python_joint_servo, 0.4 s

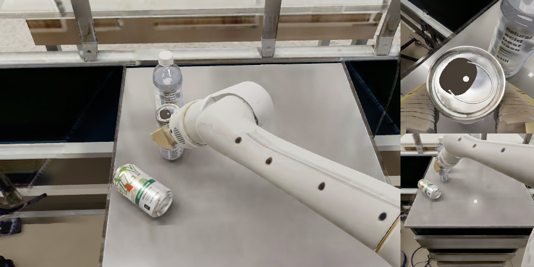R joints 20 18 22 75 -9 44 5, 702 127 78, 55 47 -69, 65 -76 0, 59. Camera 122 90 771, 63 -4 -78, -6 -100 0
arm.servo_j([0.356, 0.306, 0.387, 1.310, -0.153, 0.768, 0.079])
arm.gripper.move(0.059)

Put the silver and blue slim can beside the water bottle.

arm.servo_j([0.351, 0.309, 0.391, 1.317, -0.155, 0.762, 0.080])
arm.gripper.move(0.052)
